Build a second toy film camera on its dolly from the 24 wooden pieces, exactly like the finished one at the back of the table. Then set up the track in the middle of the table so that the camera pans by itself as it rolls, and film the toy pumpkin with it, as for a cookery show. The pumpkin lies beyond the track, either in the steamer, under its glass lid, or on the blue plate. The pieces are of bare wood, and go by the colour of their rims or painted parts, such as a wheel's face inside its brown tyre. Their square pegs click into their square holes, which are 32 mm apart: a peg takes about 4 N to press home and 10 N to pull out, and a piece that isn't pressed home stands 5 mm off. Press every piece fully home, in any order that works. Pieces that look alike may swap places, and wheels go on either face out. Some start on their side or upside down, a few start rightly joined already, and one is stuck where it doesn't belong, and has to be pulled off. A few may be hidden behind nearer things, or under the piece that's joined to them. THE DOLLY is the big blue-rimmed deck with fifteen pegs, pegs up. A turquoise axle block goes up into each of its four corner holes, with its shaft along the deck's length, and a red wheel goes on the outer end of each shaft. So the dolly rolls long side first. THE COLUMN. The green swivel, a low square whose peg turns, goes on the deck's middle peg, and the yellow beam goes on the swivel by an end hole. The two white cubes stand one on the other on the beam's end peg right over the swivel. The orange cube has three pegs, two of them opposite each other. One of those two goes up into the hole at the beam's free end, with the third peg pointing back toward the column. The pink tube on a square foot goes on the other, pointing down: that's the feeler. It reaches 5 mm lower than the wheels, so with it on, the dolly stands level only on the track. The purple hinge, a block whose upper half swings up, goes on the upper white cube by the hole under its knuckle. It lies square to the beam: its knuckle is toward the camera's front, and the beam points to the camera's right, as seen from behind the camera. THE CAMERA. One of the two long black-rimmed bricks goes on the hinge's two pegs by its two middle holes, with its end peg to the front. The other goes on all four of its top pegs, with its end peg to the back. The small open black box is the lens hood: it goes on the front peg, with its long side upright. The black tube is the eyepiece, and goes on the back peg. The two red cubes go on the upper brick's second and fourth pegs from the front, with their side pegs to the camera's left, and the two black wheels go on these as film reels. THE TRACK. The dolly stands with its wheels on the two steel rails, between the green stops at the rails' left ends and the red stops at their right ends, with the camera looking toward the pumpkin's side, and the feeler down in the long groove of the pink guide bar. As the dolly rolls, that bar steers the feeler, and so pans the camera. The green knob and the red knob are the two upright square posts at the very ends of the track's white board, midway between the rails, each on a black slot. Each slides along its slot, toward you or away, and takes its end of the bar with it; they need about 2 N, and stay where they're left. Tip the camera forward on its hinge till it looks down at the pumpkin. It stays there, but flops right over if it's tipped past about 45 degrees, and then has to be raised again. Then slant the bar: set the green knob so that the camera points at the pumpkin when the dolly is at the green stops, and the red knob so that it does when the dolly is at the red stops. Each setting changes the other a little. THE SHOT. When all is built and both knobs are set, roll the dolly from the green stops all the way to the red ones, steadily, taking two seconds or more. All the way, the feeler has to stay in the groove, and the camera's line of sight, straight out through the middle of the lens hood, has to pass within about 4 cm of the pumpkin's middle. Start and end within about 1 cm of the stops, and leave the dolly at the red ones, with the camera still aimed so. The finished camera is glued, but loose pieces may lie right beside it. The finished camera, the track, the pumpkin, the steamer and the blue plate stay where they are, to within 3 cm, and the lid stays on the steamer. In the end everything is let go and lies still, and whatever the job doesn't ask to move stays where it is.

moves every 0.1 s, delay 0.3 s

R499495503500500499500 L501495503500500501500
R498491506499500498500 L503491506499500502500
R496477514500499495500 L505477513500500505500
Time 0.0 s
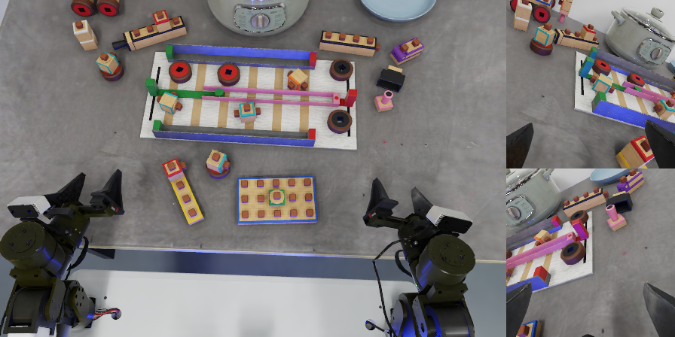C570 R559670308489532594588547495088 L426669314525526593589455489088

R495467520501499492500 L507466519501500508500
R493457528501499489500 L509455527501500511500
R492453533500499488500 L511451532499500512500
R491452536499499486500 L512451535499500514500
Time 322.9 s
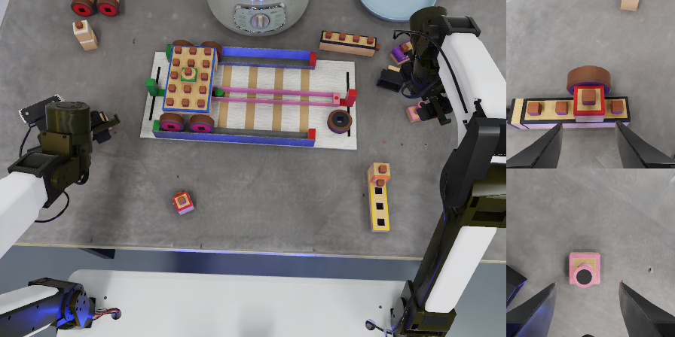C570 R584684355525597506524499403048 L410674340467569564589500545040

hold
hold
hold
hold
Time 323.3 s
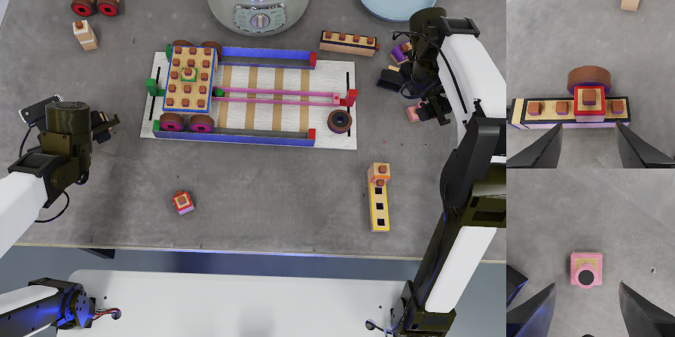C570 R583684356525597506525500403048 L410674340467569564589500545040

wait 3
R501502501
R502505501
R503512501
R504518502
R505520503
R505520503
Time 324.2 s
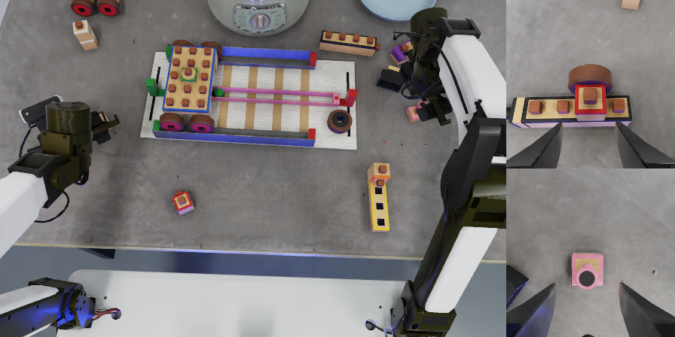C570 R584684356524597507525501403048 L410674340467569564589501546040

R504516502
R502514502
R501509501
R500506501
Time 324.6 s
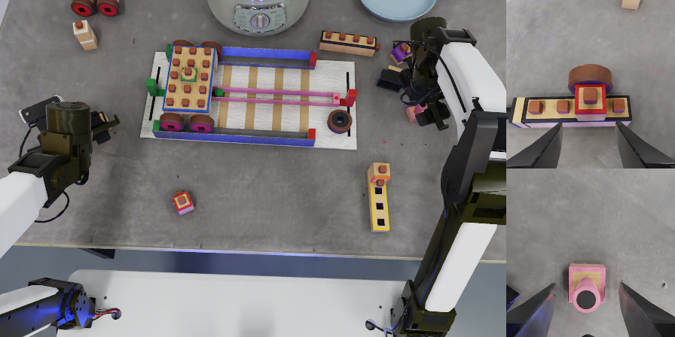C570 R586691356524597507525501403048 L410674340467569564589501546040

R500503500
R500503500
R500503500499500500460
R500503500499500500460
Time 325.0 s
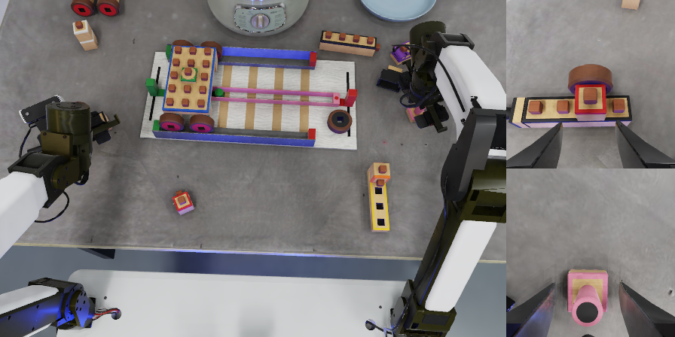C570 R586693357524597507525501403048 L410674340467569564589501546040

R500503500499500500466
R500503500499500500470
R500503500499500500470
R500503499499500500470
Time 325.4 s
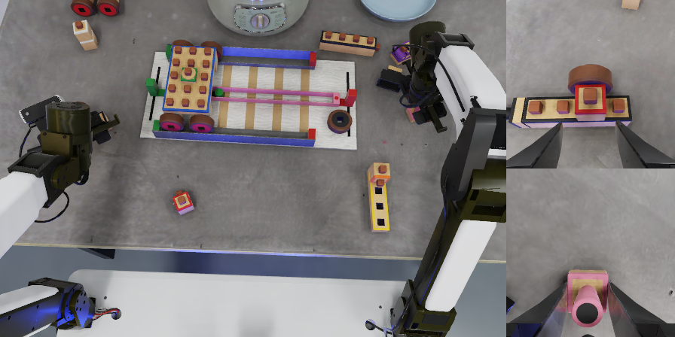C570 R586694357524597507525501403030 L410674340467569564589501546040

R500499499
R500496499
R500489499
R500483499
R500478498
R500476498
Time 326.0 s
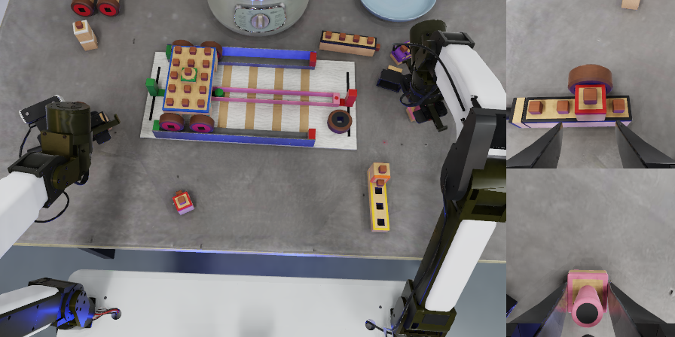C570 R586693357524597507525501403030 L410674340467569564589501546040

R500484498
R500494498
R500499498
hold
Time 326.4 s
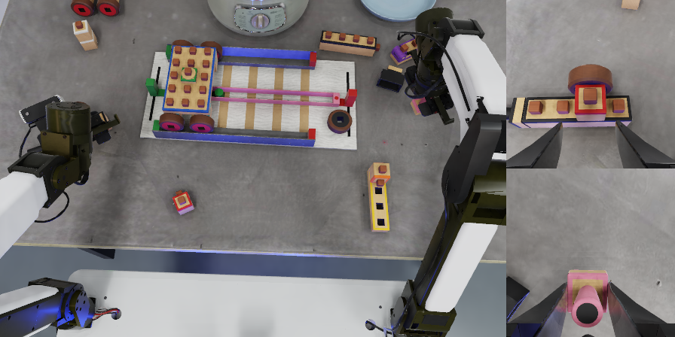C570 R586686357524597507525501403030 L410674340467569564589501546040

hold
R497497495500501500490
R494496491
R488492482500504500490
R483489475500506500490
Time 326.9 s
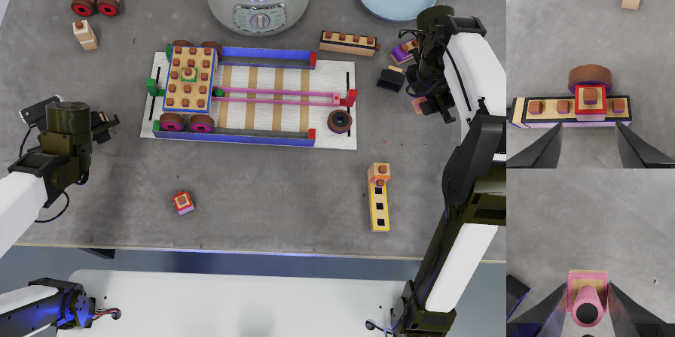C570 R586684357524597507525501403030 L410674340467569564589501546040

R481486471501507499490
R481486470501508499490
R484487472500508498490
R485488471500508498490
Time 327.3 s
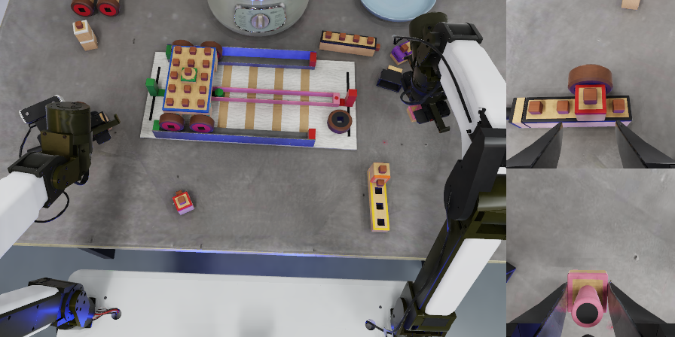C570 R581681349523597506521501402030 L410674340467569564589501546040

R484488469500508498490
R484487470500508499490
R484487470500508499490
R485489470500508498490
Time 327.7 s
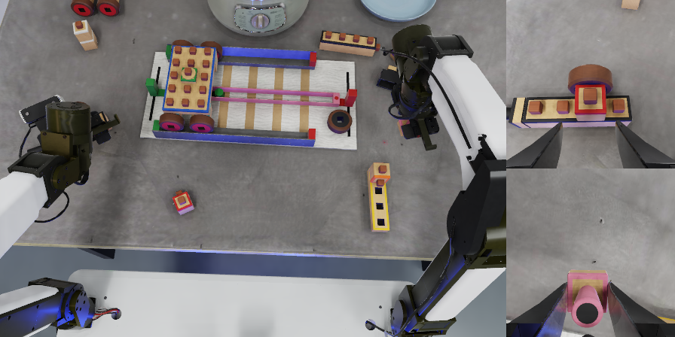C570 R574677340524597505514501401030 L410674340467569564589501546040

R486490473500507498490
R493493483500505498490
R496497486499504498490
R495499485499504498490
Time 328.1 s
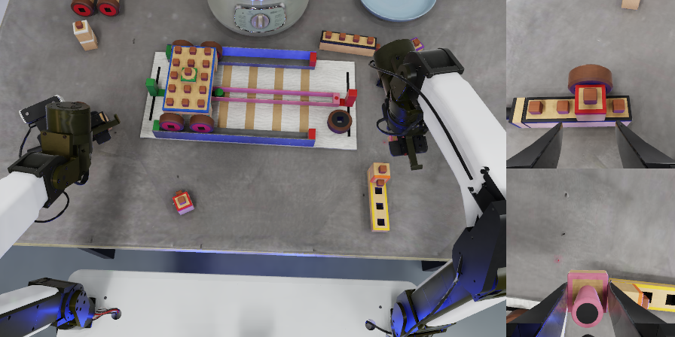C570 R565672328524597503505502400030 L410674340467569564589501546040

R494499485500504499490
R496498488500503499490
R498499492
R499502493500502499490
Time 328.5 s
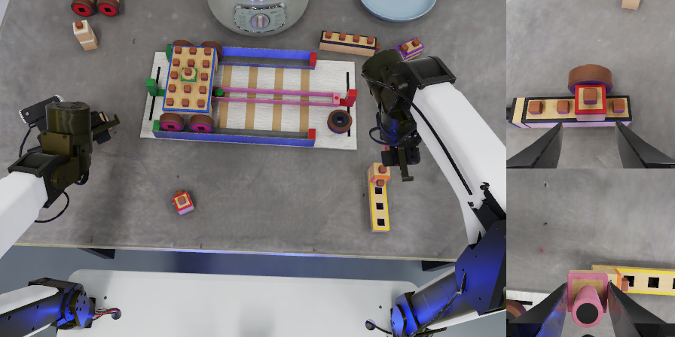C570 R562671323525597501501501400030 L410674340467569564589501546040

R499503493
R498504495
R499503497
R500504498
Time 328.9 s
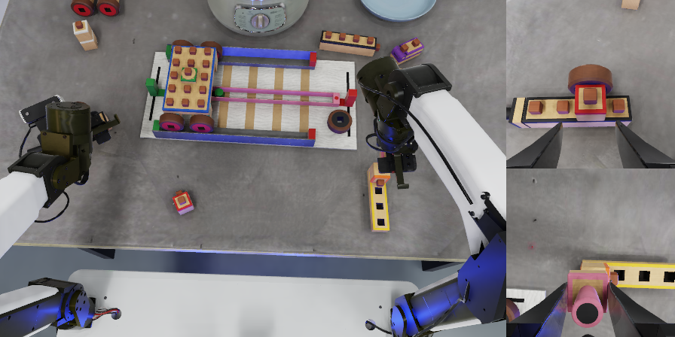C570 R560671320525597501498501400030 L410674340467569564589501546040

R501504499
R501503499
hold
hold
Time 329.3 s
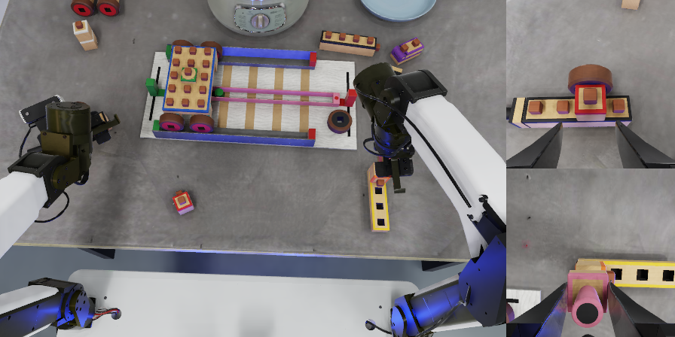C570 R559673319525597501498501400030 L410674340467569564589501546040

hold
hold
R501499499500501499490
R501500499
R501501498500502498490
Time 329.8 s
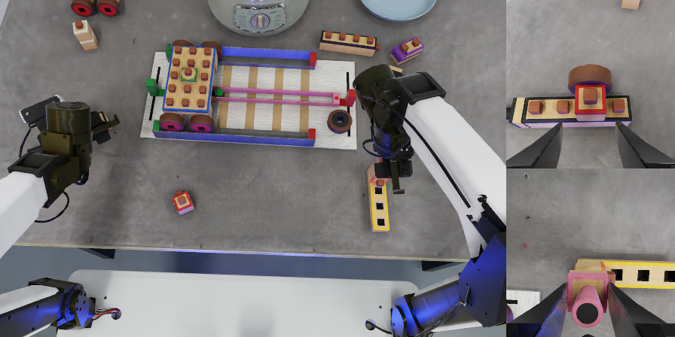C570 R559674319525597501498501400030 L410674340467569564589501546040

R501501498
R502502498
R502502499
hold
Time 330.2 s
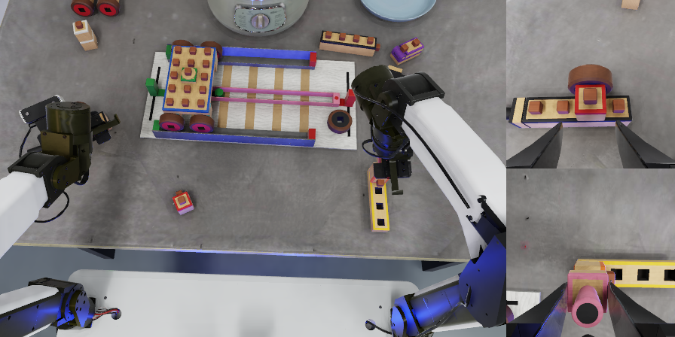C570 R559674319526597501496502400030 L410674340467569564589501546040

hold
hold
hold
hold
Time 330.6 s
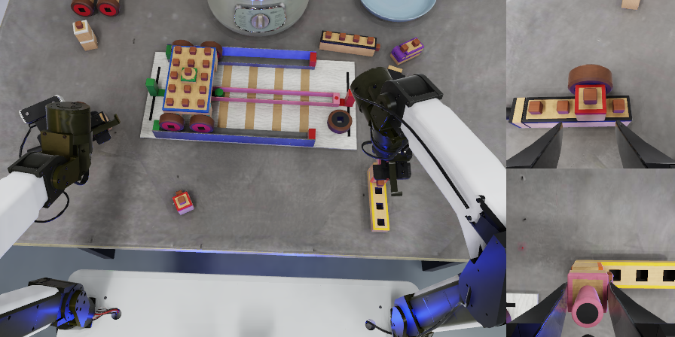C570 R559674318526596500496502400030 L410674340467569564589501546040

R501502500
R500503500
R500503501
R500504500500499501490
R499504500
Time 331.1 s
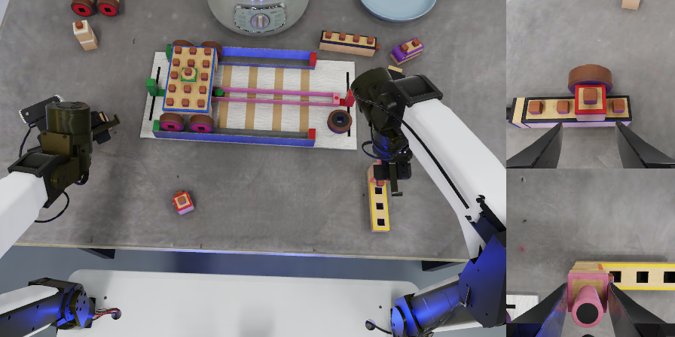C570 R560675318527596500496502400030 L410674340467569564589501546040

R499503500
R498502500
R498502500
R498502500
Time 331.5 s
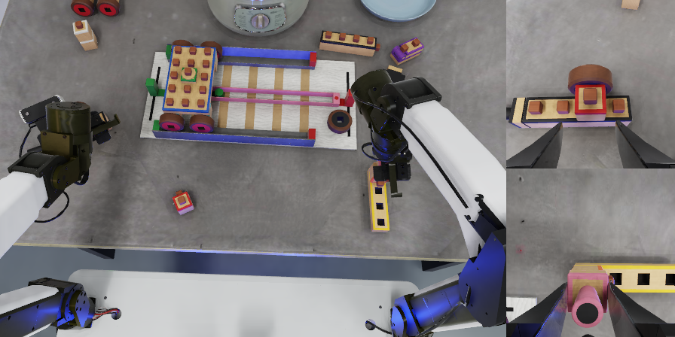C570 R560676318527596500496502400030 L410674340467569564589501546040

R499502500
R500502500
R500502501
R499502503
R498501503
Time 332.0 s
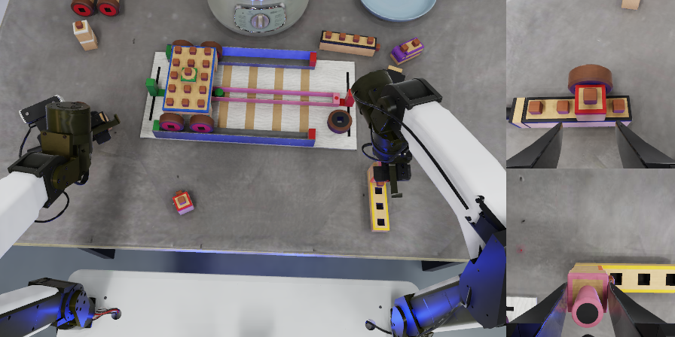C570 R560676318527596501496502400030 L410674340467569564589501546040

R496502501
R496502499
R496502498
R497502496
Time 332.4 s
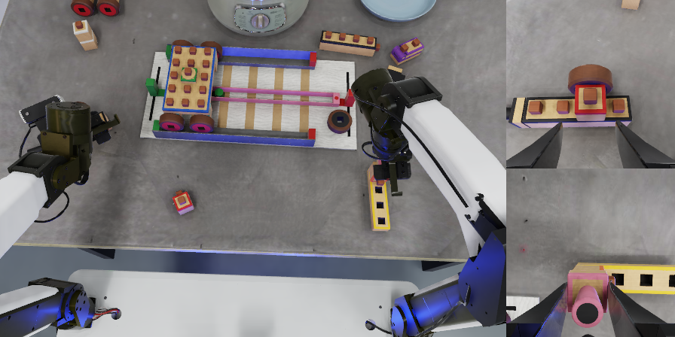C570 R560676319527596501496502400030 L410674340467569564589501546040

R499502495
R501502496
R502502497
R502502499
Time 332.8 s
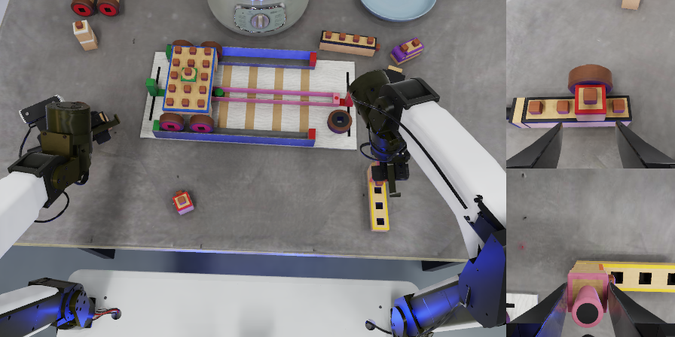C570 R559676319527596502497502400030 L410674340467569564589501546040

R501502500
R499502500
R497503500
R497504499498500501490
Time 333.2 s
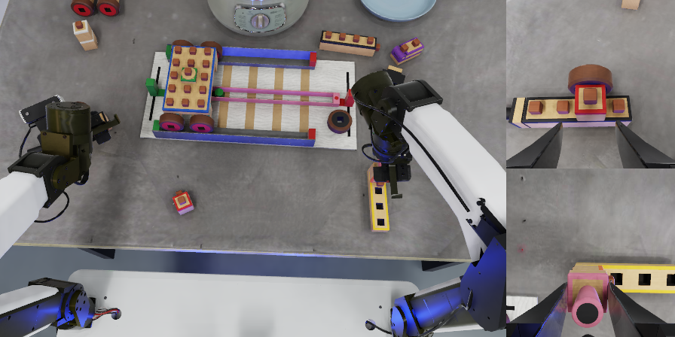C570 R560676318527596502496503400030 L410674340467569564589501546040

R497506499
R497507498498500502490
R497508497497500502490
R496510496497501502490
